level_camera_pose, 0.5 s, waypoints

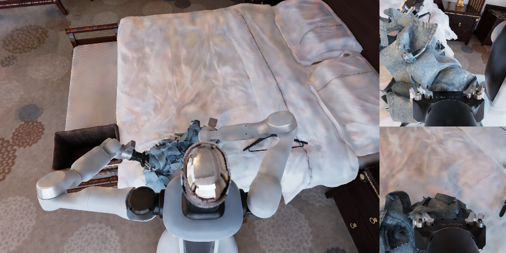R 127 1246 711, 16 83 54, 95 3 -32, 78. L -187 1244 501, 76 65 -5, 7 -16 -99, 83. Camera 1417, -1 86 52, 100 1 0
R532811428516583554595503468078 L453811375576565495507484401083

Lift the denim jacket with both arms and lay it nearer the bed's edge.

R531820426518584551595499468038 L452819374576565492507480402042
